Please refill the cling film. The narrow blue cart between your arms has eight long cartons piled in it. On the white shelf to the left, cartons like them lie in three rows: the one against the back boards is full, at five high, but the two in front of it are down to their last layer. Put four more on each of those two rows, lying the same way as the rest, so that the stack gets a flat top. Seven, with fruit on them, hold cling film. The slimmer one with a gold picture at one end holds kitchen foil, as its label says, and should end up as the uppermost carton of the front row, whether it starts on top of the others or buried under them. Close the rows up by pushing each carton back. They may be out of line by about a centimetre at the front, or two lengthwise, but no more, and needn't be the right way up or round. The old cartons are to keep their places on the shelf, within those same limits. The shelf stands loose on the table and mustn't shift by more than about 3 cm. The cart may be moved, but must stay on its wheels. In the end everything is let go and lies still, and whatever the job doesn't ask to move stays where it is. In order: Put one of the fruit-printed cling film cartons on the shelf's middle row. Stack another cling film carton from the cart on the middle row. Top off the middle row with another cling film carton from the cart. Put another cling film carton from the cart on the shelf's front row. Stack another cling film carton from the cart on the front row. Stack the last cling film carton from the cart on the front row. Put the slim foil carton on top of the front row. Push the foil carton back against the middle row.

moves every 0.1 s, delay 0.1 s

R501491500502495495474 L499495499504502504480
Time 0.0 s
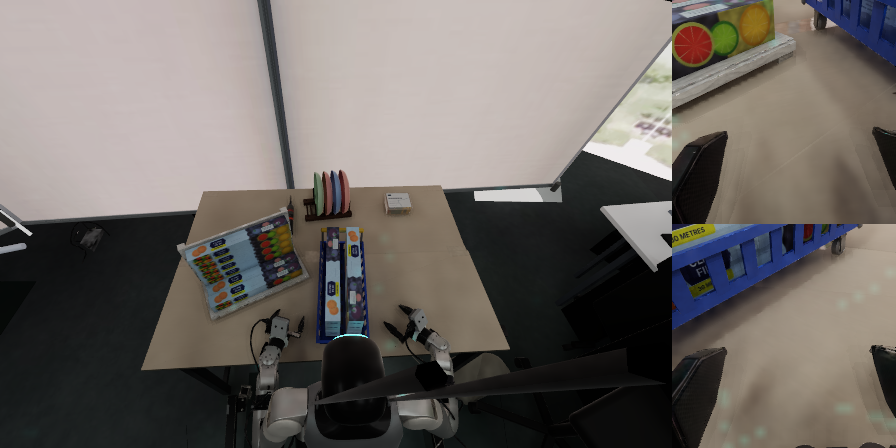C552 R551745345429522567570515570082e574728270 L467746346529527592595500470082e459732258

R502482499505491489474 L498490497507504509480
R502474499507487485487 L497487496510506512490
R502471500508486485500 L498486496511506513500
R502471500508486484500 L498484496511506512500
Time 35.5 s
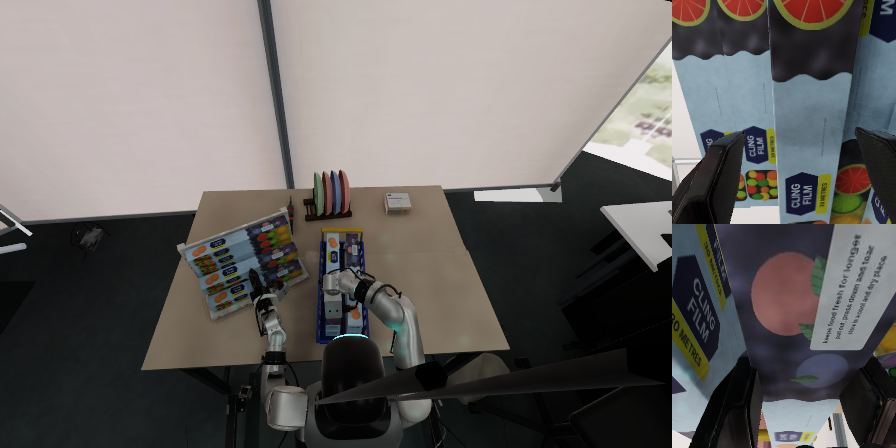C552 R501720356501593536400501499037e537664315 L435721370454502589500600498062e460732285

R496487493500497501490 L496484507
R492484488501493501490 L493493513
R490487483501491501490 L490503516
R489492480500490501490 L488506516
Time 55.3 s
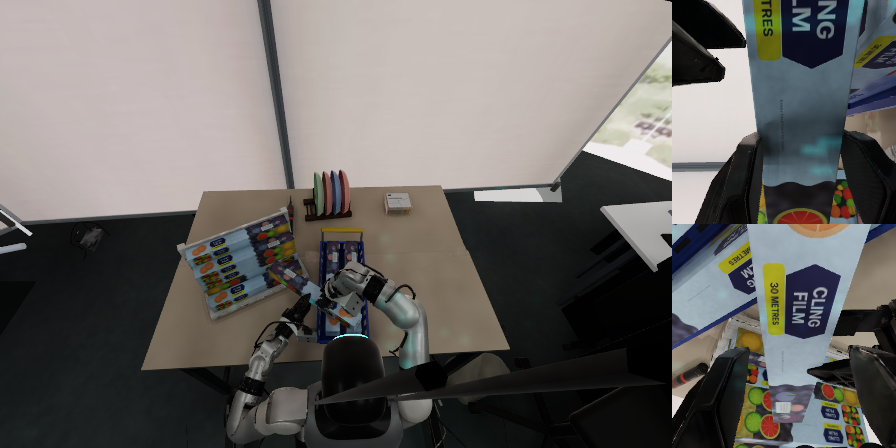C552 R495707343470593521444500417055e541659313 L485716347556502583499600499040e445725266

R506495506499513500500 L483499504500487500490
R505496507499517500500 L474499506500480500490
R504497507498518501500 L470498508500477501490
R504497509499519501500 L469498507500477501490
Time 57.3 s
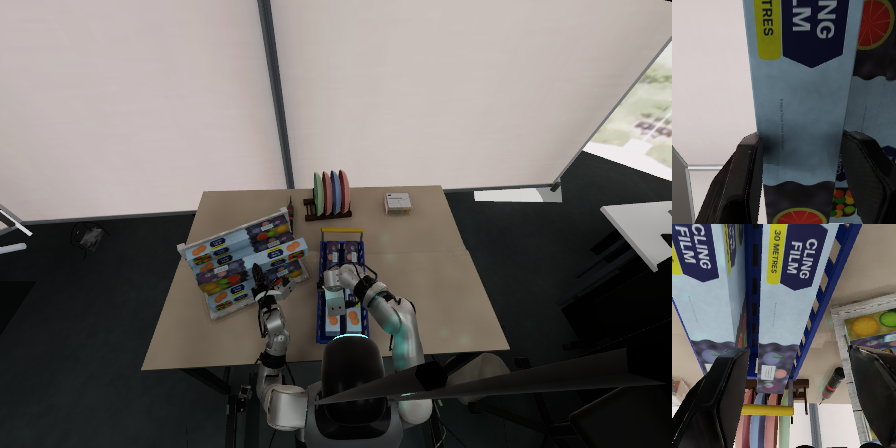C552 R500712354497593536401501489055e534658310 L442698364458501591500600499039e458730289

R503517504500506501500 L486500520499497501490
R503514503500505500500 L489498516
R503511503500504500500 L491499513
R503509503500504500500e502506505 L493499511
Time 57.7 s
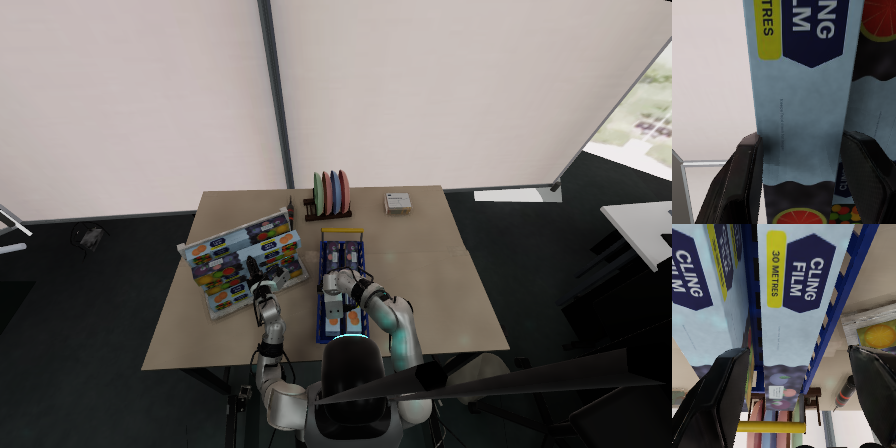C552 R500718355499593536400501495055e533659311 L437699370455503590500600497039e457727293

R503507503500504500500 L495499509
R501506502 L496497508
R502504503 L496497508
R502505502501502500500 L495496508
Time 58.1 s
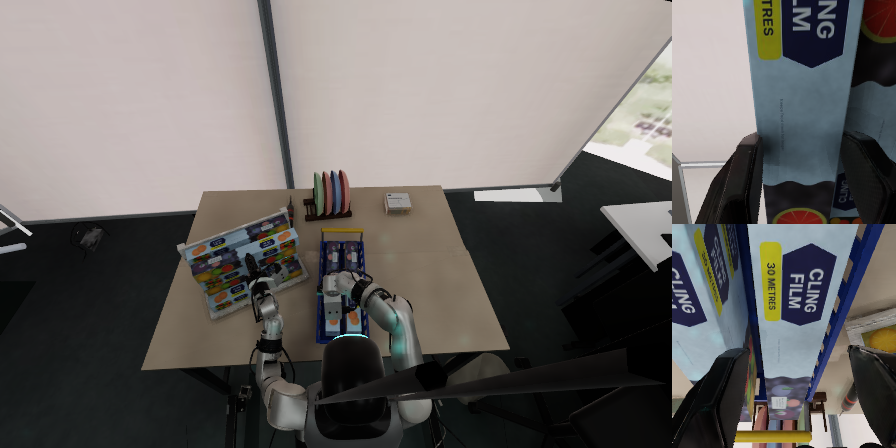C552 R500720355500594535400500498055e534661313 L435700373455503589501600497039e457726295

R502505502 L496496507
R502503502 L497496504
R502502502 L499495502
R503501502 L499494501
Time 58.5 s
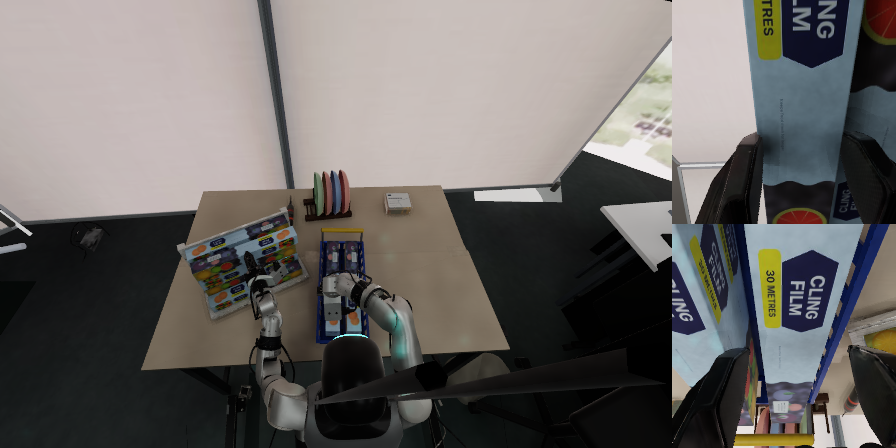C552 R500722355500593536400500499055e534661313 L434701375455503589501600497039e457725296

R503501502 L499494501
R503501502 L499494501
R503501502 L500496501
R501500502 L500498500
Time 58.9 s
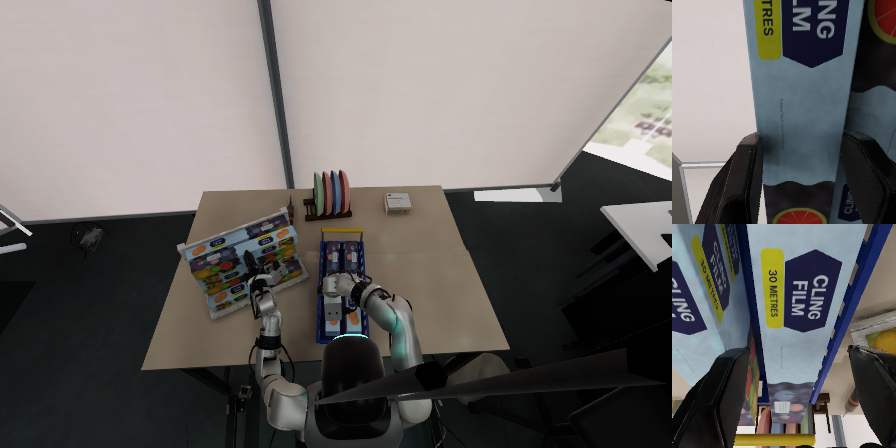C552 R501722355500593536400501499055e534661313 L434700375455503589500600497039e457725296

hold
hold
hold
hold
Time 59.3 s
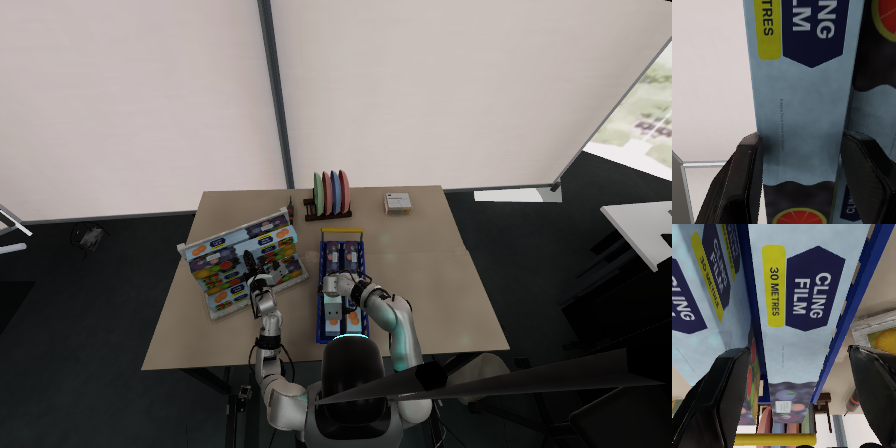C552 R501722356500593536400501500055e533662313 L434700375455502589500600497039e457725296

hold
R500507500 L500501501
R500513500 L500503501
R500515500 L499505501
R500513500 L499505501500499499490
R500511500 L500507501
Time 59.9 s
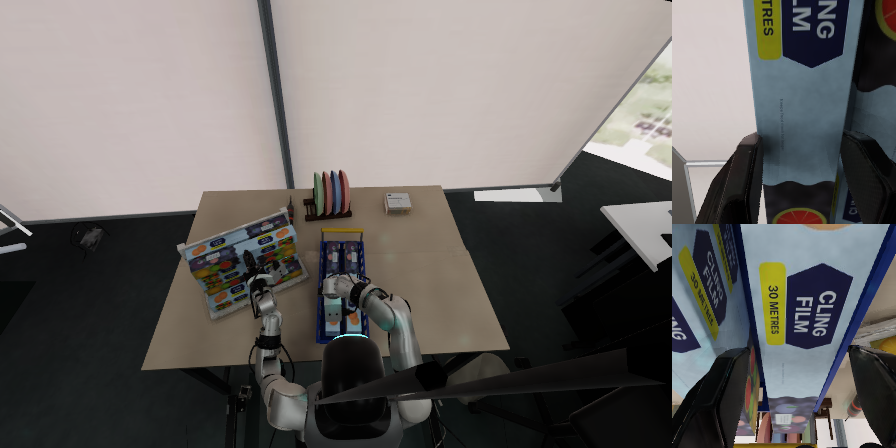C552 R501726356500593536400501500055e533663314 L434699375455501589499600499039e457725296

R501509500 L500507501
R501509500 L499505501
R500509500 L499506501
R500509500 L500506501
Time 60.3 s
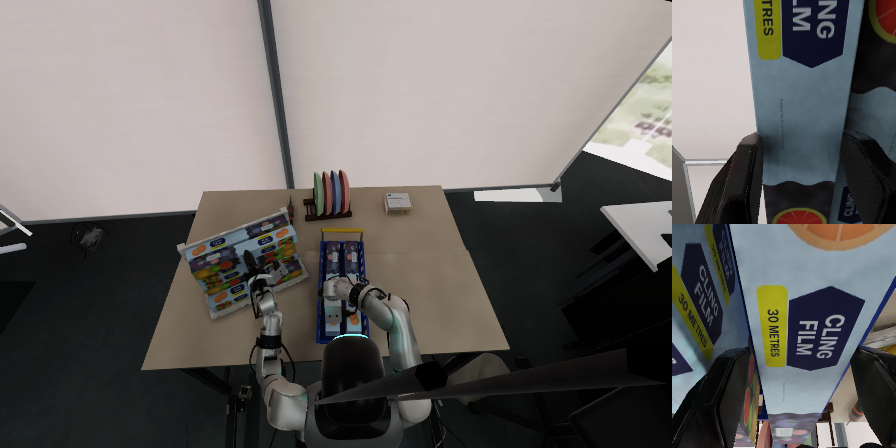C552 R501729356500593536400500500055e533664314 L434700376454501589499600499039e457725296

R500505500 L500505500
R501502500 L500505500
L500505500
L500505500
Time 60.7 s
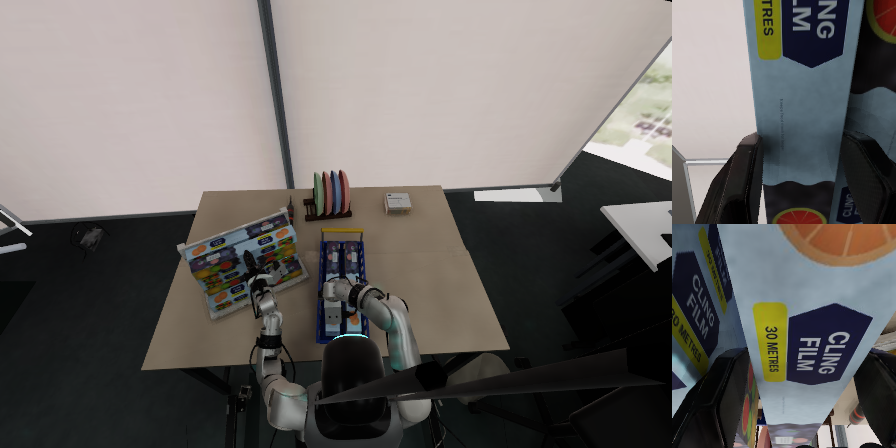C552 R501730356500593536400501500055e532665315 L433701376454501589499600499039e457725296

L500504500
L500503500
hold
hold
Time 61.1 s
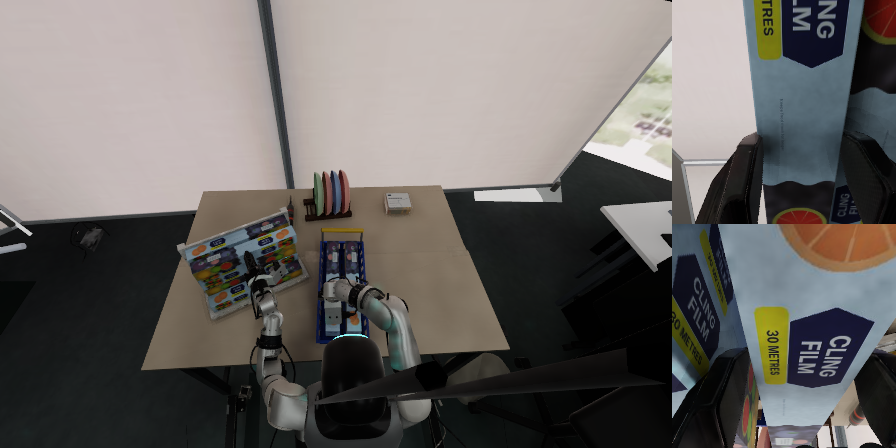C552 R501731356501593536400501500055e532665315 L434702376454501589500600498039e457725296

hold
hold
R500500500500500500472 L500500500500500500524
R500500500500500500472 L500500500500500500524
R500500500500500500484 L500501500499500500515
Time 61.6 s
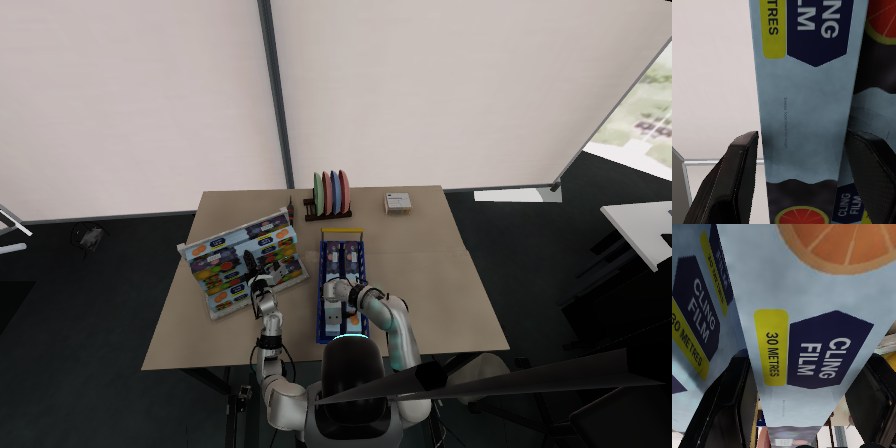C552 R501731356501593536400501499040e532665315 L434701376454501589499600499053e457725296

R500500500500500500490
R500500500500500500491
R500500500500500500491
hold
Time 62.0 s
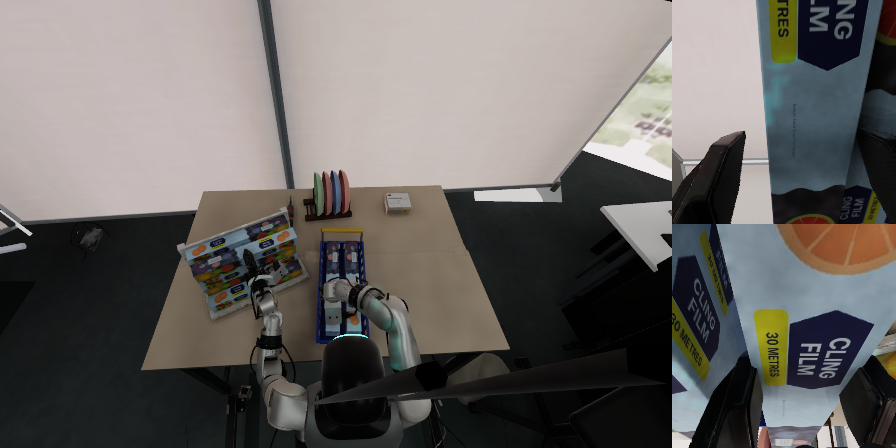C552 R501731356500593536400501499037e532665315 L434702376454502589500600498061e457725296

L504500492
L508499484
L509494482
L508490486
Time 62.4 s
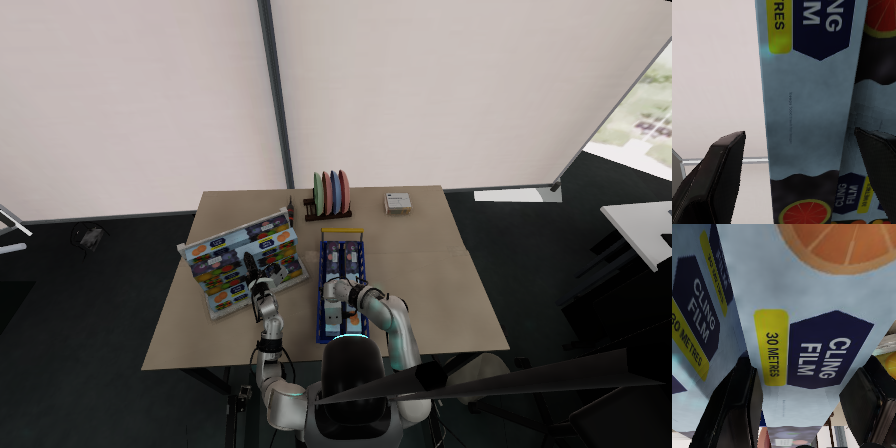C552 R501731356500593536400501499037e532665315 L435702373454502589500600497061e457726294

R500492500 L504482494
R500484500 L500476500
R498475500 L496482508
R496469501 L493494514
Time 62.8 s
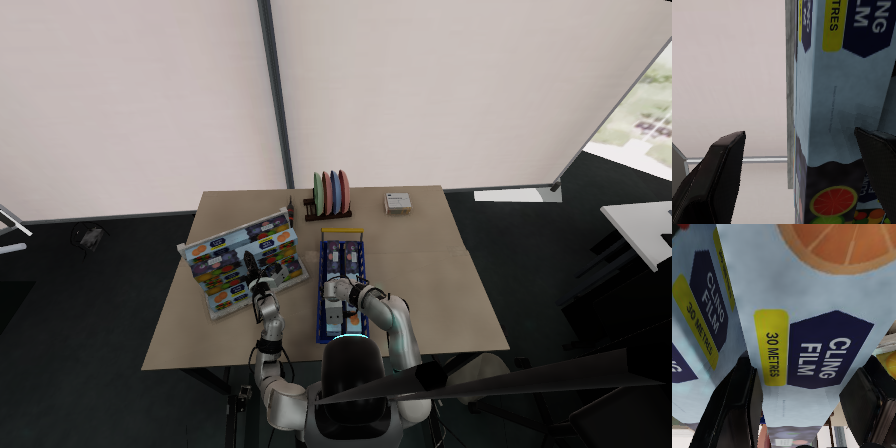C552 R502728355502593536400502499037e533664314 L436695371454501589500600499061e456725295

R495468495500497502490 L490505519
R494468488500494502490 L488505521
R493478478499490501490 L491504514
R491489469498486501490e513485491 L495504507
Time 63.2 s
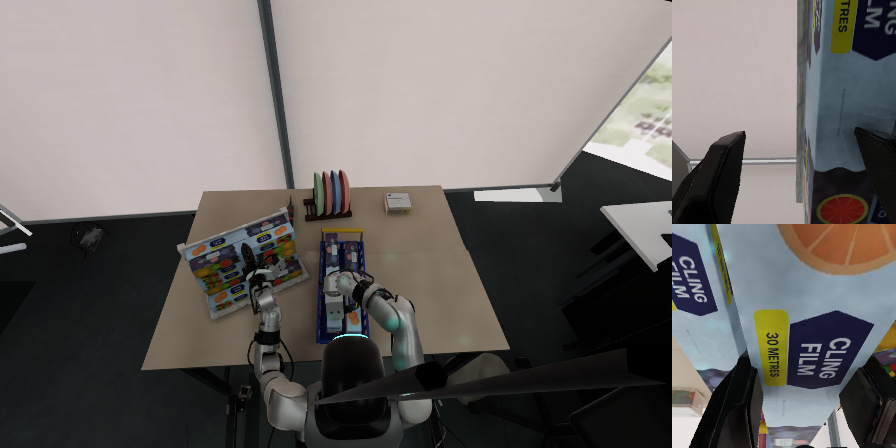C552 R501717354500593537400502495037e535659311 L433694377454500589499600499061e456722299

R492497471498484500490e513490494 L502502492
R491498478500483501490 L507501481
R490498485501482501490 L514500475500507499500
R491498489501482501490 L519495476502514500500
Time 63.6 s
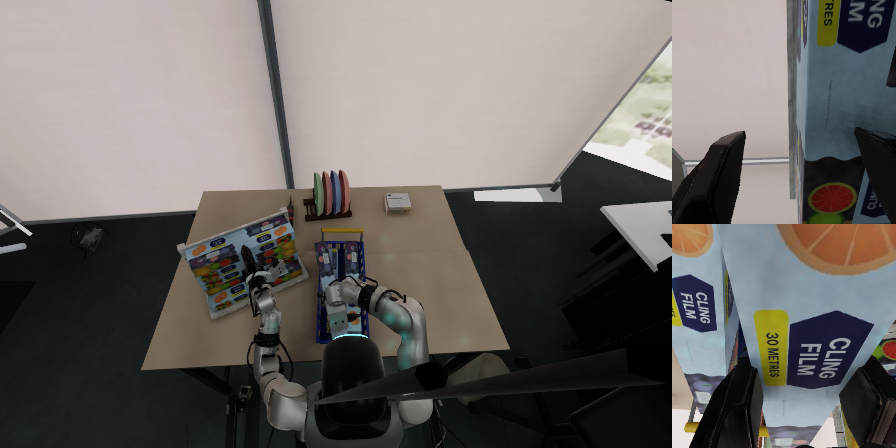C552 R500716345493594534403501477037e539655309 L434695374455502589499600497061e455723296

R492498493501482500490 L524501477501520499500
R492497496501482501490 L527504477501522499500
R493498498500483501490 L531509476501523499500
R493497500500484501490 L532509476502523499500
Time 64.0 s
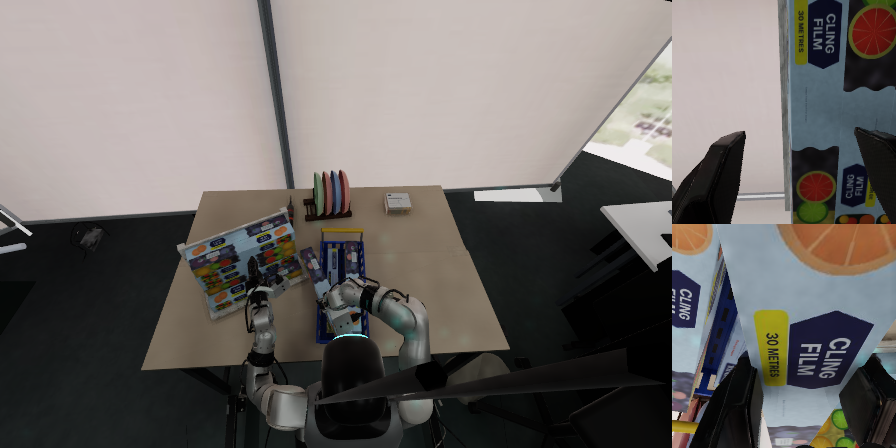C552 R498716342486594532410501457037e540655309 L442698366475503597499600496061e451727286

R494497501500489501490 L522505484502515499500
R494497501501489501490 L522504484503515499500
R493498501501487501490 L524509481502517500500
R494498501500489501490 L519509484501514500500
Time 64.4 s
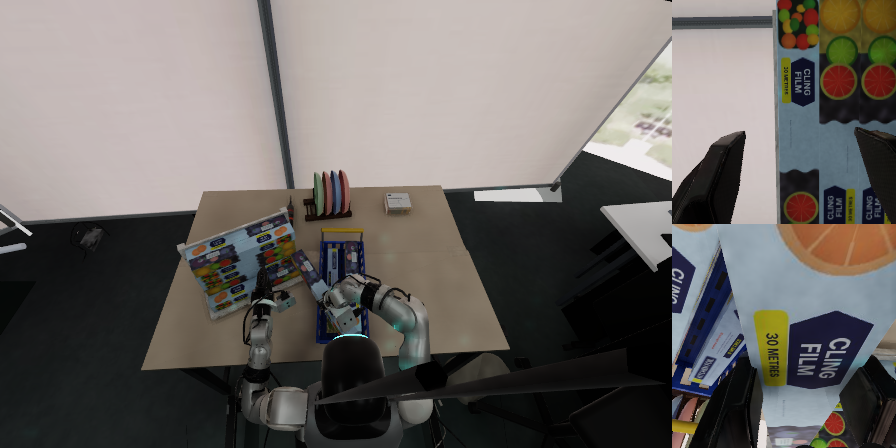C552 R497716343481594529417501444037e540656310 L452702359496502600500600498061e450728277

R495497502501489501490 L521507483501515499500
R493497502500486501490 L524510480501517499500
R494497502500489501490 L519509484500513499500
R495497504501489501490e500508506 L521508483501515499500
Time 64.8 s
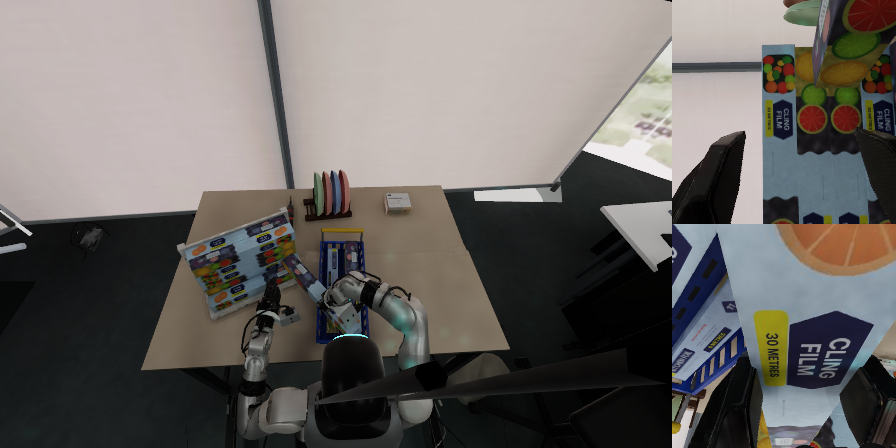C552 R496717343477594526426500433037e540658312 L460706353515503599499600498061e449728268

R493497503501487501490 L524511480501517499500
R493497502501490501490 L518511483500514500500
R494495504502489501490 L518511483500514499500
R493497503500487502490 L521513481500516499500
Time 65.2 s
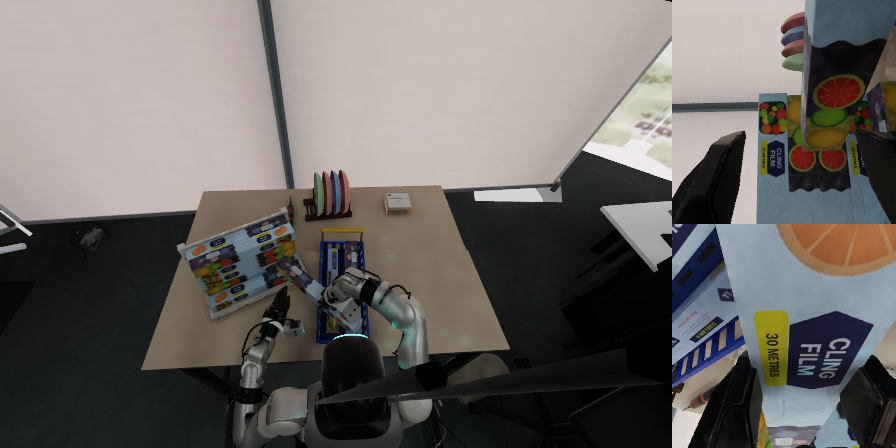C552 R495717344474594523435500424038e540660313 L468709348533501594498600499061e448727263

R494497503500489501490 L517513484499513499500
R496496502501495501490 L519511490499511498500
R496497500 L521511495499511498500
R496497499 L521512496498511499500
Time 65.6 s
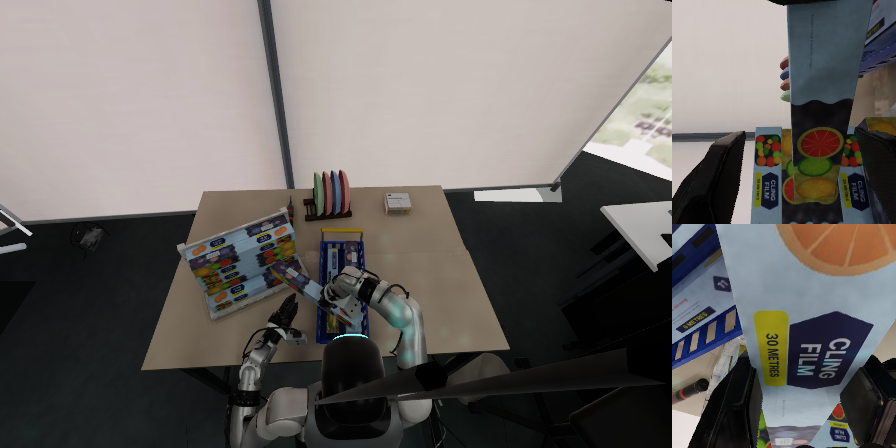C552 R495717345472594520443500418038e539661314 L475712344547500588498600500061e447726260

R496497499 L517511497498509499500
R496497498 L512508501498505499500
R497498499 L509505505
R498499500 L506505506
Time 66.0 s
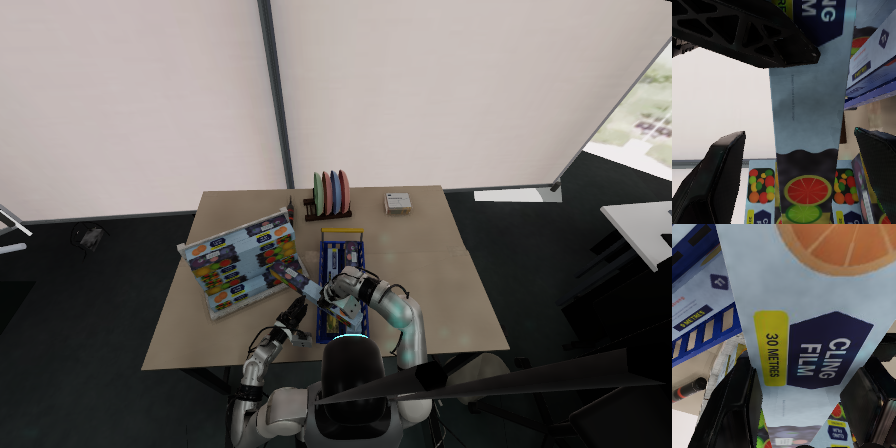C552 R494716345471594520443500418038e539661314 L482714344556501583498600500061e447726263

L503506506
L502505506
L503504507
L503504506
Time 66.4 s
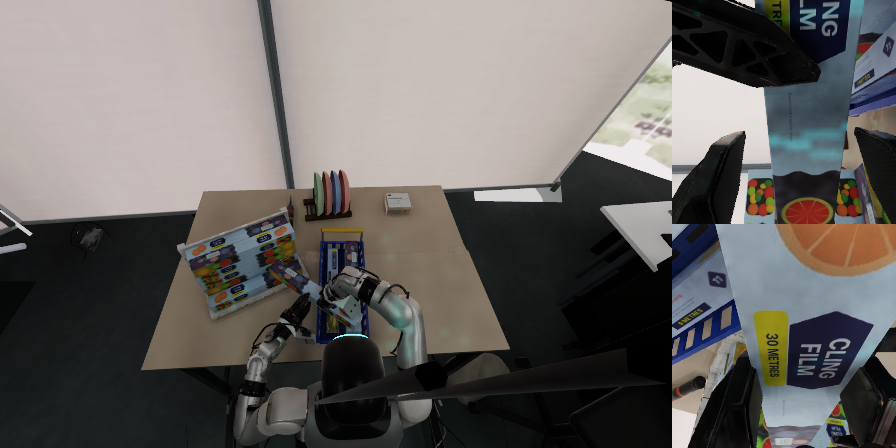C552 R494716345471594520443500418038e539661314 L484714346557501582498600501061e448727266

L501504504
L499504502
L498504501
L497503500
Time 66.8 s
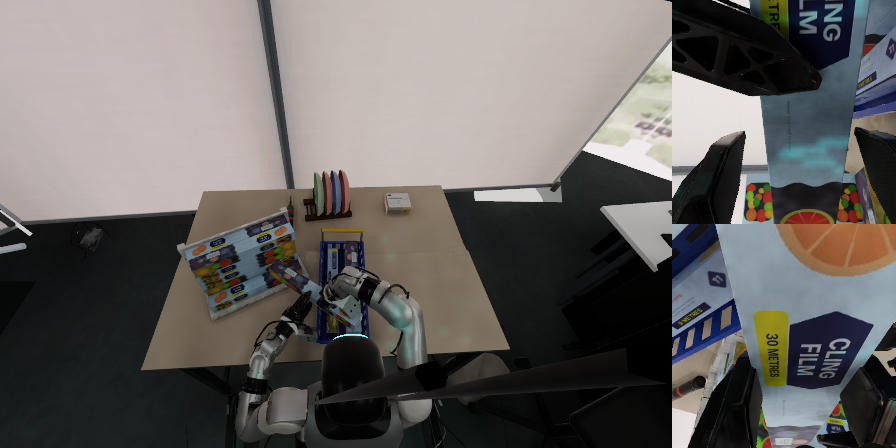C552 R494716345471594520443500418038e539661314 L485715347557501582498600500061e448728268

L498503500
L498502500
L498502500
L498501500
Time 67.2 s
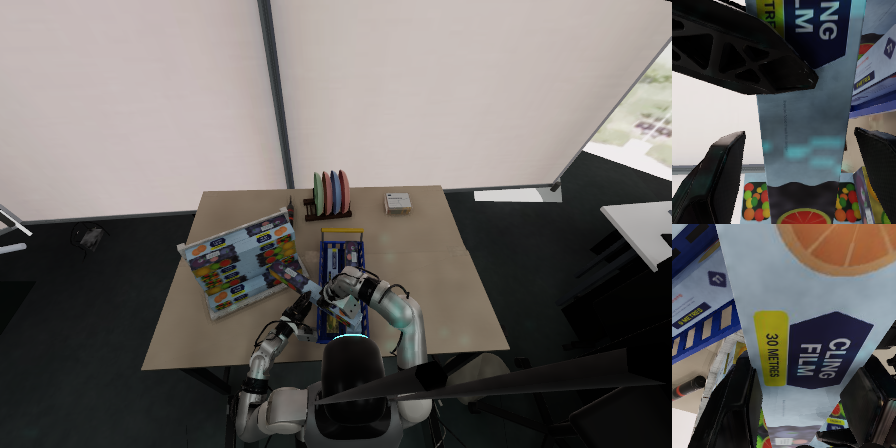C552 R494716345471594520443500418038e539661314 L485715348556501583498600500061e449728267

hold
hold
hold
hold
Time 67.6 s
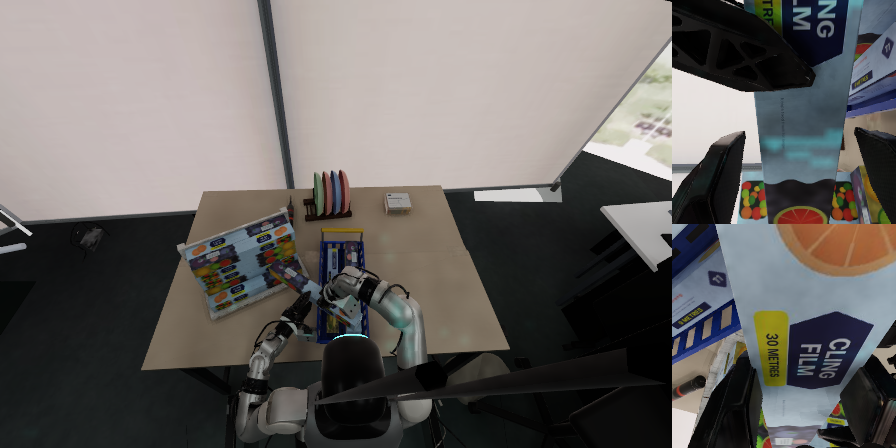C552 R494716345471593520443500418038e539661314 L485715347556501583499600499061e449728267

hold
L501501500500500500466
L502501501500500500466
L502501501500500500480
L502501501500500500489
